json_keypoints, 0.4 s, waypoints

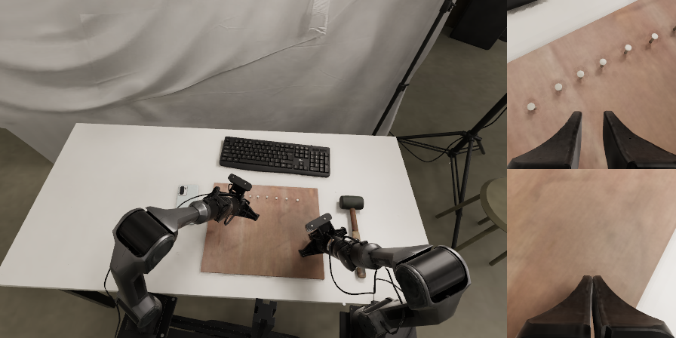R 246 -172 45, 51 29 -81, 50 -87 0, 0. L 343 60 68, 49 -29 -82, -52 -86 0, 16. Camera -104 15 946, 56 2 -83, 5 -100 1
{"right": {"points": [185.4, -207.0, 142.3, 241.1, -163.6, 44.7, 251.0, -181.0, 44.8]}, "left": {"points": [285.1, 95.3, 166.4, 334.0, 44.5, 67.6, 352.7, 75.3, 67.6]}}

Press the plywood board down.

{"right": {"points": [174.9, -213.8, 126.2, 219.6, -176.7, 20.7, 229.6, -194.0, 20.8]}, "left": {"points": [270.2, 45.4, 165.4, 325.2, -24.2, 82.6, 348.2, 3.2, 82.6]}}
